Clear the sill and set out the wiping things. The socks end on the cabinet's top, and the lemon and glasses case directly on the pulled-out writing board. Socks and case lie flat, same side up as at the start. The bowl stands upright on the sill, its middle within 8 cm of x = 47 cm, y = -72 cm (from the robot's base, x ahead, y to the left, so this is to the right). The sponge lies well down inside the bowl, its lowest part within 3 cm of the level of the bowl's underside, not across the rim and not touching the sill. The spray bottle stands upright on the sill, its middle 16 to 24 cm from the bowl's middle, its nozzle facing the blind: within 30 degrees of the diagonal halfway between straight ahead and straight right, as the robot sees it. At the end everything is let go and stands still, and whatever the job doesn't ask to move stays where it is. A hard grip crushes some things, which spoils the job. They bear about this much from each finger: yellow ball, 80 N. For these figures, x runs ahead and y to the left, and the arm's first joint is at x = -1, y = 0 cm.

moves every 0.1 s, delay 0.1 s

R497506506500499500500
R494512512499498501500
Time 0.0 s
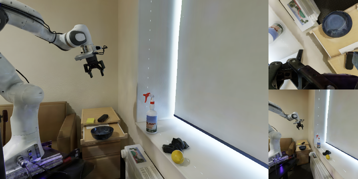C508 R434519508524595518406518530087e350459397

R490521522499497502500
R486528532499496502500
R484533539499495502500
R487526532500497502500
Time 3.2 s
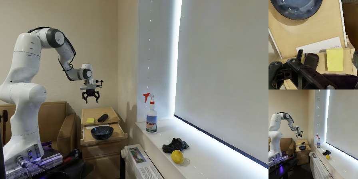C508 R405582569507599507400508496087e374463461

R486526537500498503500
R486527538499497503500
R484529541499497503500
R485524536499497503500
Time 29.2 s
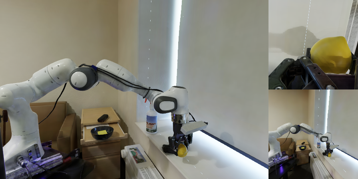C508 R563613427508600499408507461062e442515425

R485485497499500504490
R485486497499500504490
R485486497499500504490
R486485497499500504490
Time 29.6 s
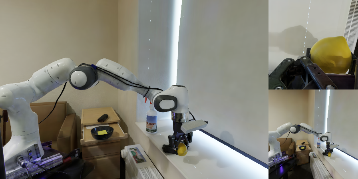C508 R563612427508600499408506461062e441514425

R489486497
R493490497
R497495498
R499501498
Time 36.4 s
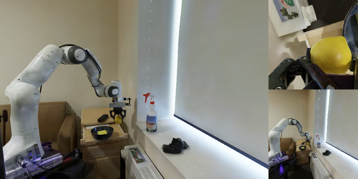C508 R467617550505600498400505502062e403484474

R485518538498504501490
R488515531498503501490
R487517533498503501490
R487519534498504501490
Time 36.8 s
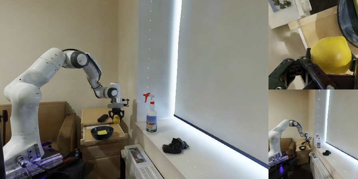C508 R462621560505600498400505505062e403491479

R486520537498505501490
R488517531499504501490
R488521532499504501490
R488525531499504501490
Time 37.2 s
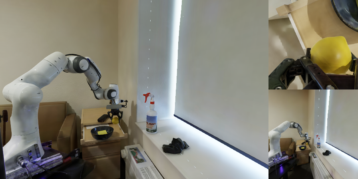C508 R458626570505600497400505508062e402498485

R488526531498504501490
R490522526498503501490
R493524519498502501490
R497523511
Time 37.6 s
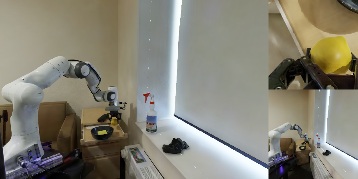C508 R455632579504600497401505510062e402506490

R499522506
R500518503
R500515502
R499513501
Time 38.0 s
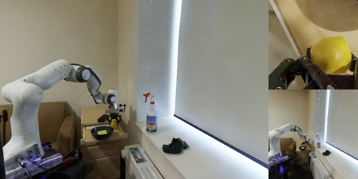C508 R454638581504600497401504510062e402513492

R499511501
R499510500
R499510500
R499511500
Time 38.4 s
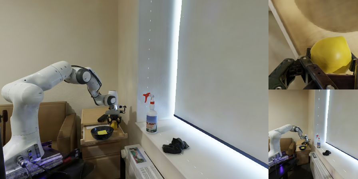C508 R454642581504600496401504510062e402515493

R499509501
R499507501
R499506501
R499506500500502501526
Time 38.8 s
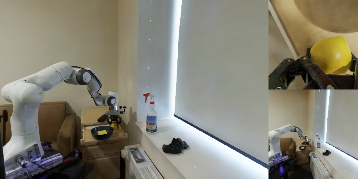C508 R454643581504600496401504510062e402516493

R499506500500502501526
R499505500500502501526
R499505500500501501520
R499503500500501501507
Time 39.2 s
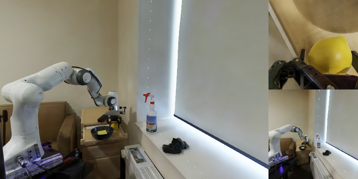C508 R454644581504600496401504511084e402517493

hold
hold
R499498500
R498498500
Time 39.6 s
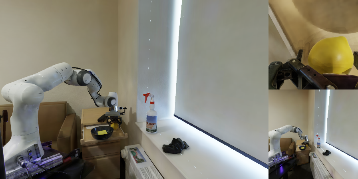C508 R454645581504600496401504512087e402518493

R498498499
R498499499
R498499498
R499499498
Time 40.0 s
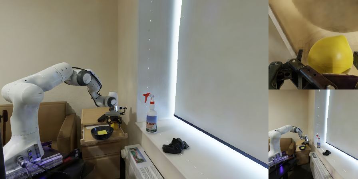C508 R454644582503600496401504512087e402518493

R499499499
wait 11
R499490500
R499481500
R500460496
R500442492500502500500
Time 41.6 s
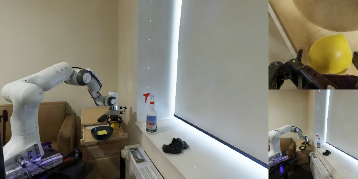C508 R454642582503600496401504512087e402516493

R504444478501504500500
R508453464502506500500
R511466452502508500500
R509481457502507501500
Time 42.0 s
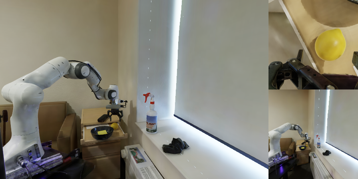C508 R457626579504600497401504515087e401505489

R510489457503508500500
R511493458504509500500
R513493455505509499500
R510494462504508499500
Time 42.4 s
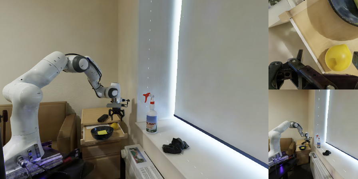C508 R462622567503600498403503523087e402495483

R511492461504508499500
R511491460505509499500
R514490457505510498500
R511492463505508498500
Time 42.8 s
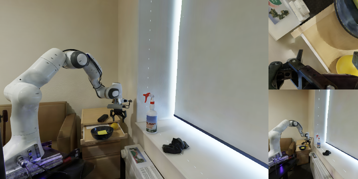C508 R467621556503600501405503531087e404489478

R512491462504508498500
R512491462505508499500
R515491459505509498500
R513492466505507498500
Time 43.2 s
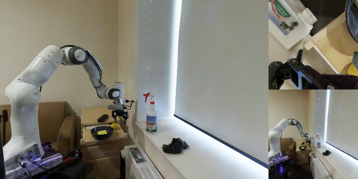C508 R472619545504600503408503539087e404484473

R514491464504507498500
R515491463505507498500
R517490460505507498500
R514491466504506498500
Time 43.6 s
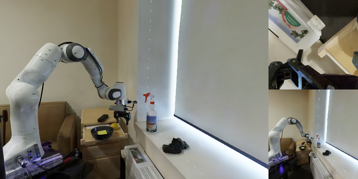C508 R478617535505600505411502546087e406481468

R515491465504506498500
R516490465504507497500
R519490462505507497500
R515491468504506497500
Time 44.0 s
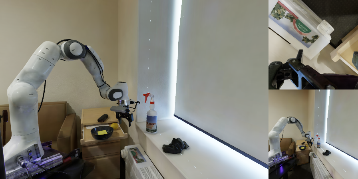C508 R484615524506600507415501553087e407478463

R516491467504506497500
R518490466504506497500
R520490463504507497500
R517491469503506497500
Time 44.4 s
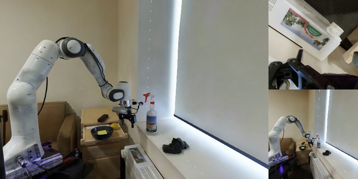C508 R490614514508599509419501559087e408476458

R518491468503506497500
R520490468504506496500
R523490465504507496500
R519491470503505496500
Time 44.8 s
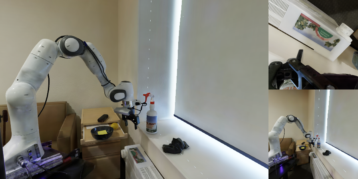C508 R497612504510599511424501565087e409475454

R520491469503506496500
R522490469503506496500
R525489466503507496500
R520491471503505497500
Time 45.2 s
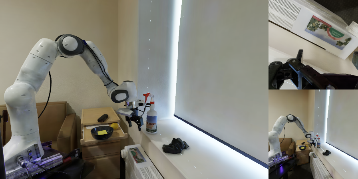C508 R504610494513598512428501570087e411475450

R523490471503506497500
R526490471503506496500
R531489470503507496500
R527490476503505496500
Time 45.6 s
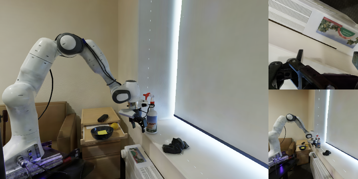C508 R510608484515598513433500575087e412474446

R529491474502505496500
R531492473502506496500
R534492471502507496500
R530494476502505497500
